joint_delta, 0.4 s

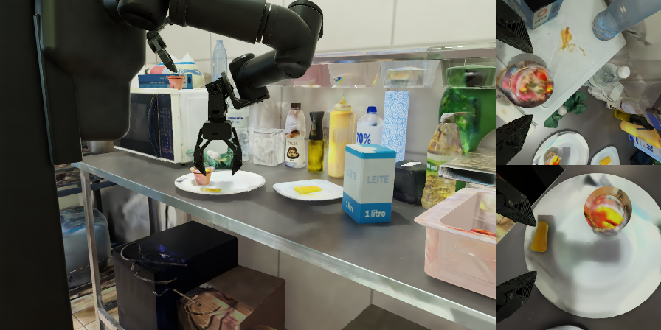R joints -73 -43 94 -118 -137 55 -68, 268 -101 59, 3 3 -100, 70 -71 0, 74. L joints -134 80 -106 -110 72 77 -35, 461 364 348, 39 -31 -87, -63 -78 -1, 95. Camera -396 -883 327, 69 69 -22, 71 -71 0

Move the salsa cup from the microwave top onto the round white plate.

R470522450565666718698507 L522497493503518477530475
